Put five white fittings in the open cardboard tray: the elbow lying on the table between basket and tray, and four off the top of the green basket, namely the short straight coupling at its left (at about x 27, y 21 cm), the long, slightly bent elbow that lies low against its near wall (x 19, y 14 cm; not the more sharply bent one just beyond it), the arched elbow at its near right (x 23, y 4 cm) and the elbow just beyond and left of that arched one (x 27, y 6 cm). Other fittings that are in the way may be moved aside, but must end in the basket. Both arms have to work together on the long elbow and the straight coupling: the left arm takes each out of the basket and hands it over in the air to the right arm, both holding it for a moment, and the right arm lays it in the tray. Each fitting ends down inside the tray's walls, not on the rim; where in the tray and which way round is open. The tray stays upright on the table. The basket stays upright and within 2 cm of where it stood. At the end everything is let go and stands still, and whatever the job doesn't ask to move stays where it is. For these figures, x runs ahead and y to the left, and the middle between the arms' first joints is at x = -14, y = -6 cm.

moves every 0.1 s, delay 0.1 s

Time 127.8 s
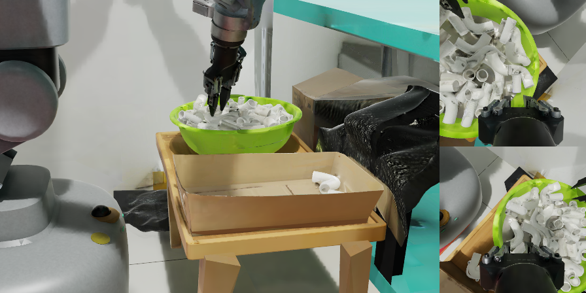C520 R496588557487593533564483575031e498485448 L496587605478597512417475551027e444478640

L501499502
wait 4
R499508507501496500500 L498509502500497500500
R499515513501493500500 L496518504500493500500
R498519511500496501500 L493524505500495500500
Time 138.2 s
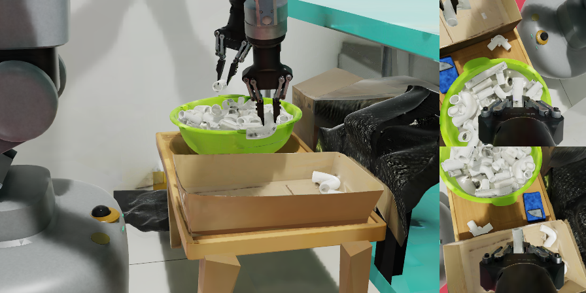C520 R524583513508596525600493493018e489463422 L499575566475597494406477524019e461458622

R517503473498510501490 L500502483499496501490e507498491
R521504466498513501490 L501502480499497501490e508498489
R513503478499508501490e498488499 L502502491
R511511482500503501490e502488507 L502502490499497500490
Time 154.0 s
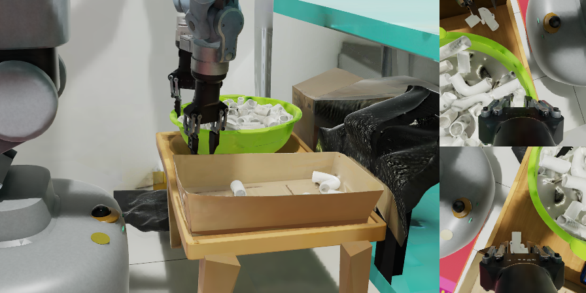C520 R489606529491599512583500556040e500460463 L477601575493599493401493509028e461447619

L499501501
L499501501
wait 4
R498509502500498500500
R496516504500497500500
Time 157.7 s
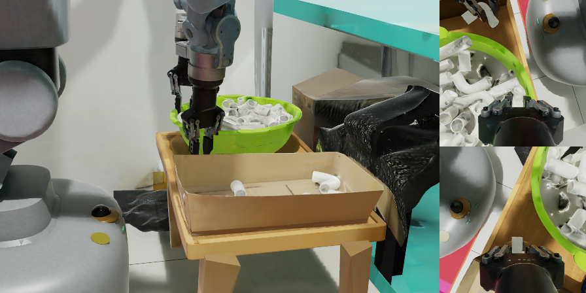C520 R486607531491599511580501560024e501464462 L476599576493599492401493508023e460444620

R501473504 L502489500
R501465501 L501480501500500501490
R501451496 L501469502499500502490
R510458487 L506466500498500501490
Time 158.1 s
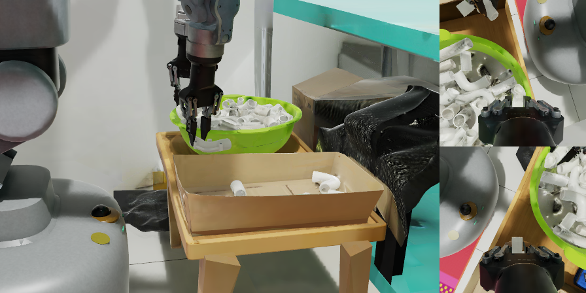C520 R486595531490599511580501560024e500456459 L476593577491599492401492509023e457440620

R512478475 L506469498498499502490
R512489466 L505472497
R513493467 L511479489499500501490e494493502
R515497466 L513485482498500502490e502501498
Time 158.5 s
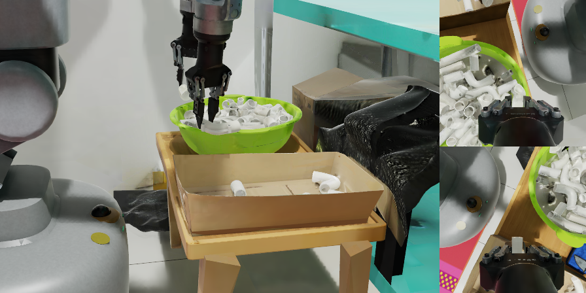C520 R491586522491599512580500560024e496446449 L478582576488599491401488508023e453433620

R515500464 L516489479498500502490
R510500476 L511493486
R510500477 L511497484499500501490
R512499472 L511499481499500502490
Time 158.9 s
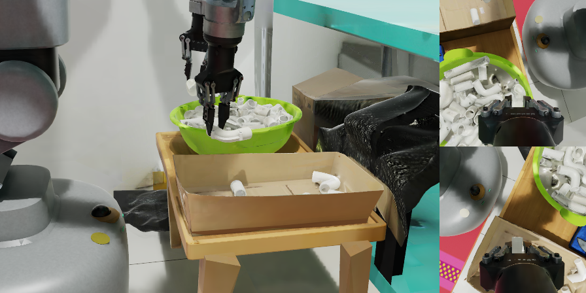C520 R496586510491599512580500560024e493443440 L482578570485598489401486508023e455433618

R516500464 L515499477499500502490
R511500476 L511499484
R511506478 L512499484499500501490
R512512474 L513499480499500502490
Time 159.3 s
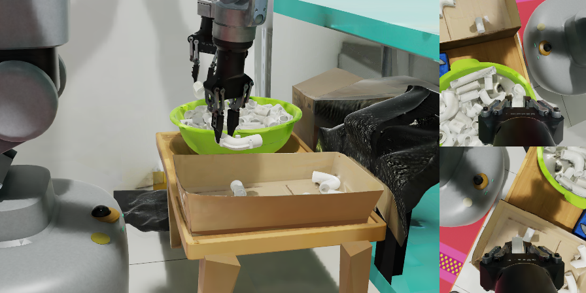C520 R500586499491599512580500560024e490442433 L487578563482598488402483508023e460435613

R514517466e495514478 L516499475498500502490
R508511479e496512484 L510500485e507509496
R504518491 L510500486e507510497
R503529496 L512499481499500502490
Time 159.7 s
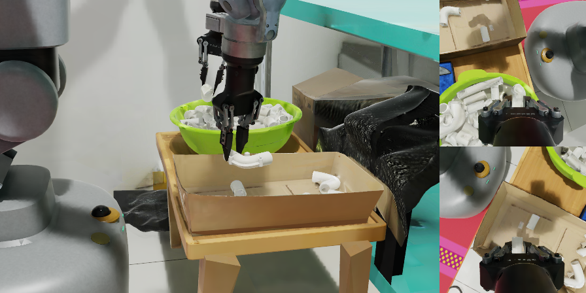C520 R504591490491599512580500560024e489446428 L491578556480597486402481508023e464438609

R502535493 L514498477
R502525494 L512499484499500501490
R502520496e503519499 L508499487
R503519498e503519498 L508500487499499501490e505511498
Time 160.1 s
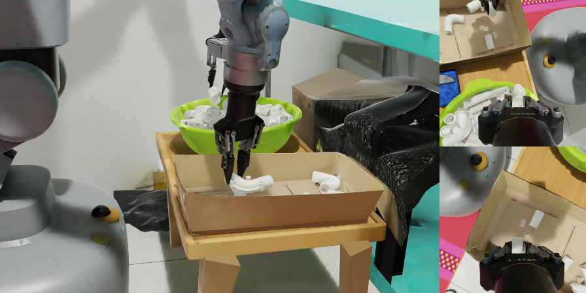C520 R505602488491599512580500560024e492453430 L496578549478596485403479509023e467441605

R501518498 L507499487e505512499
R502515499 L506500490499500501490
R502512500 L505499493
R501509500 L505499493
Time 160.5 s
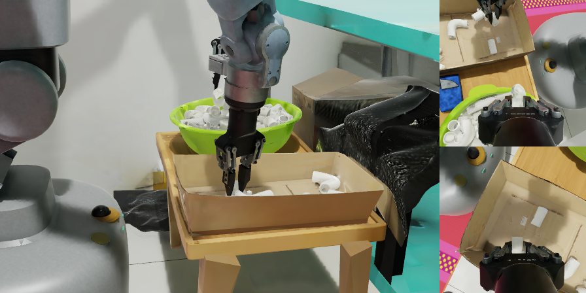C520 R505610487491599512580500560024e493459430 L498578545476596484403477508023e469444604

R502507500 L504499494
R501506500 L502499494
R501506500 L501499495499500501490e501507502
R501506500 L502499495e501508502
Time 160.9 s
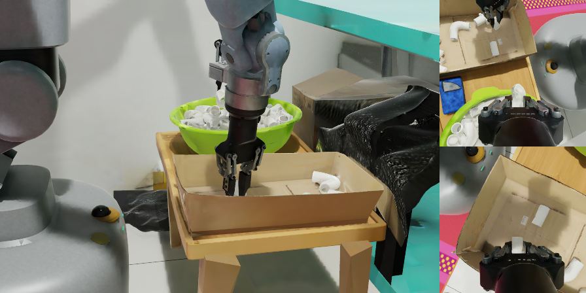C520 R505612487491599512580500560024e494461431 L499577543476596484403477509023e470445602

R501506500 L503500496
R501504500 L502499497
R501502501 L501499498
R501501501
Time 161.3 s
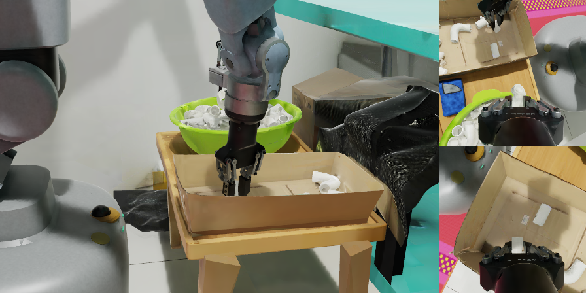C520 R505614487491599512580500560024e494463432 L500578542476596484403477508023e470447603

hold
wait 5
R501499500500500500519
R501499500500500500519
R500495500500500500516
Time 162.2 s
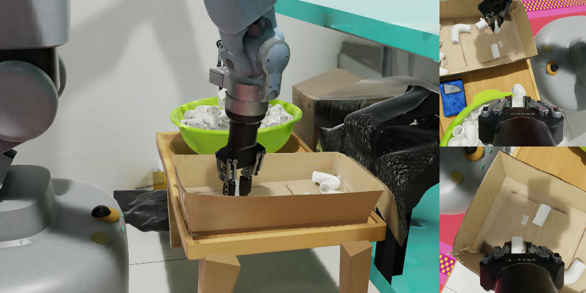C520 R505614487491599512580500560031e494462431 L500577542476596484403477508023e471447603

R500492500500500500506
R500470500502505498500
R500449499505511496500
R499439506507513495500e465473449
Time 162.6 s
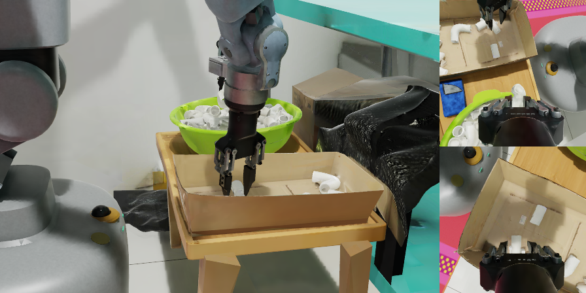C520 R506606487494599514583497556042e491458427 L500577542476596484403477509023e471447603

R495440511508513495500e462481450
R492448529509513495500
R490457542508513495500
R487470543506509496500
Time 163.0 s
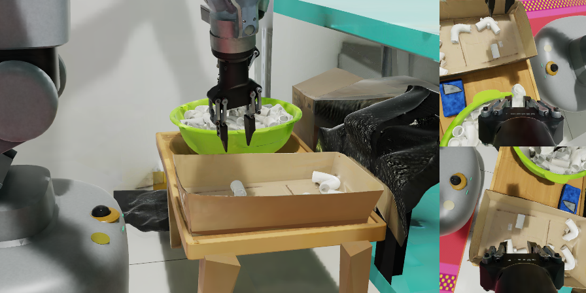C520 R506584494506597524592485536042e480451411 L500577542476596484403477509023e471447603

R489479537505507497500
R489484533504507498500
R491489524503504498500
R491489524503504498500e509493513
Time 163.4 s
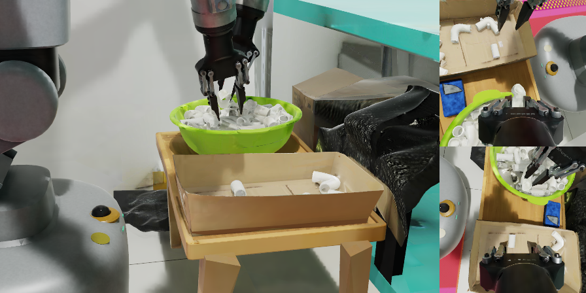C520 R503575508514595530595479524042e481452412 L500577542476596484403477509023e471447603

R492487527503507498500e511492518
R492483532503506497500
R493488523503504498500
R492490524503504498500
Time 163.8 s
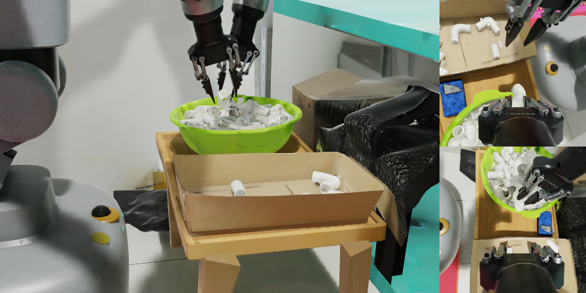C520 R501570519520592532596474515042e485451418 L500577542476596484403477509023e471447603

R493489528504507498500e514491527
R491486535504507497500
R495490523502504498500
R497504521502502499500e512496527
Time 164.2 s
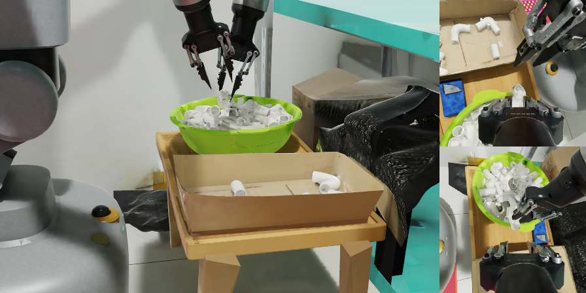C520 R498565530526590535595471504042e490451427 L500577542476596484403477509023e471447603

R503514519501503499500e514496534
R504516517
R504510509
R503510505e504491519
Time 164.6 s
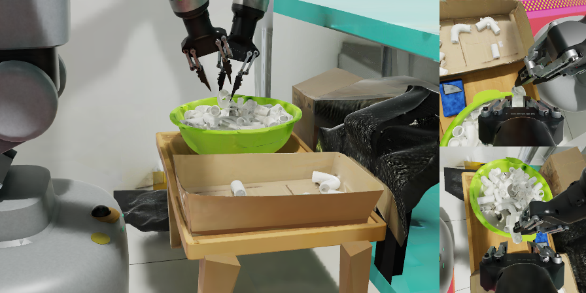C520 R499569538528589535595469501042e494450438 L500577542476596484403477509023e471447603

R504511504e504486523
R506512502
R506510501
R503508501e501489519
